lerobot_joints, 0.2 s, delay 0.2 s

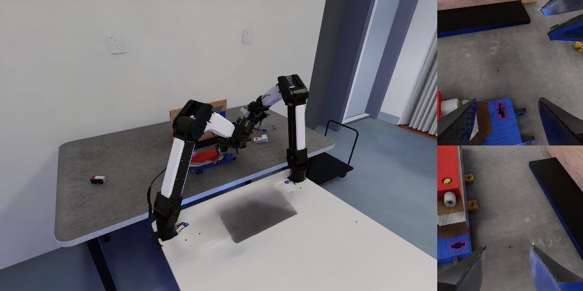R joints -6 103 65 -38 -58 -74, 362 -197 93, 19 82 -54, 97 -25 -4, 34. L joints -70 116 78 -10 -41 -40, 284 -126 83, 77 -24 -60, -25 -97 6, 50. Camera -577 430 666, 75 -43 -49, -50 -87 0
{"right_j1.pos": -5.8, "right_j2.pos": 102.8, "right_j3.pos": 65.4, "right_j4.pos": -38.3, "right_j5.pos": -58.3, "right_j6.pos": -73.7, "right_grip.pos": 38, "left_j1.pos": -70.1, "left_j2.pos": 115.9, "left_j3.pos": 78.5, "left_j4.pos": -10.0, "left_j5.pos": -41.3, "left_j6.pos": -39.6, "left_grip.pos": 57}

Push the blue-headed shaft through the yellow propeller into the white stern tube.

{"right_j1.pos": -12.3, "right_j2.pos": 106.6, "right_j3.pos": 68.3, "right_j4.pos": -37.2, "right_j5.pos": -58.2, "right_j6.pos": -73.2, "right_grip.pos": 38, "left_j1.pos": -69.4, "left_j2.pos": 125.9, "left_j3.pos": 90.9, "left_j4.pos": -7.9, "left_j5.pos": -39.3, "left_j6.pos": -33.4, "left_grip.pos": 57}
